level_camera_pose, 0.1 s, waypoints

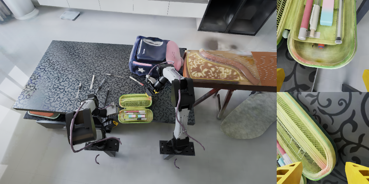R 79 877 514, -50 84 -21, 63 52 58, 54. L -153 895 355, 69 72 8, 13 -2 -99, 93. Camera 936, 0 86 52, 100 1 0
R520719378450584479563552558054 L462724339569572508513498401093

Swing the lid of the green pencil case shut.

R518721377449584479563552557054 L463725339571570508513498401094
